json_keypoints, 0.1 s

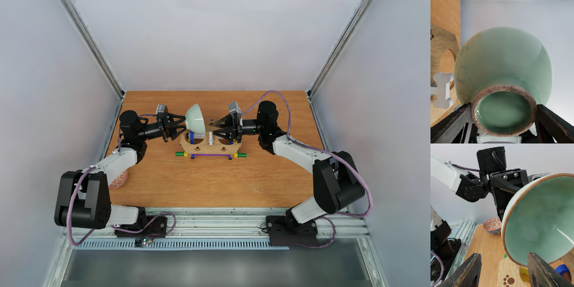R 296 0 282, -2 100 -3, 99 2 -17, 39. L 328 123 271, 31 -95 -1, 2 -1 100, 53. Camera -107 4 858, 51 0 -86, 0 -100 0
{"right": {"points": [299.1, -119.8, 286.3, 267.1, -0.4, 287.4, 325.1, 0.7, 277.5]}, "left": {"points": [290.5, 237.3, 273.2, 328.3, 122.8, 307.7, 327.2, 123.6, 235.2]}}

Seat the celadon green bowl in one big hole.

{"right": {"points": [299.0, -119.8, 286.3, 267.4, -0.4, 287.3, 324.8, 0.7, 277.7]}, "left": {"points": [289.7, 236.9, 274.1, 327.6, 123.0, 289.5, 327.7, 123.2, 257.5]}}
